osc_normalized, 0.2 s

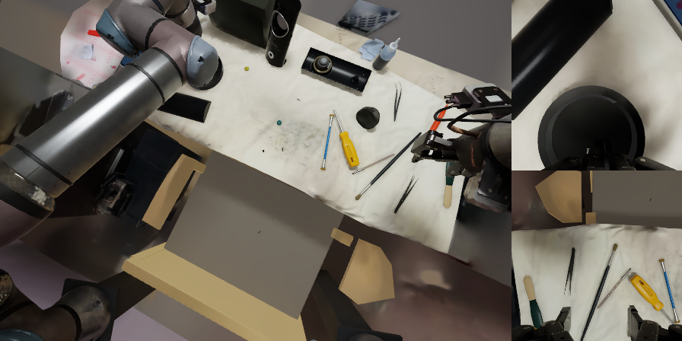R 494 -400 495, 0 0 -100, 31 95 0, 64. L 762 161 327, 0 0 -100, 85 53 0, 3. Camera 380 -100 1000, 11 9 -99, 13 -99 -7

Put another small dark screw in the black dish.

[0.000, 0.000, 0.000, 0.000, 0.000, 0.000, -0.45, 0.001, -0.001, 0.012, -0.003, -0.004, -0.001, 0.60]
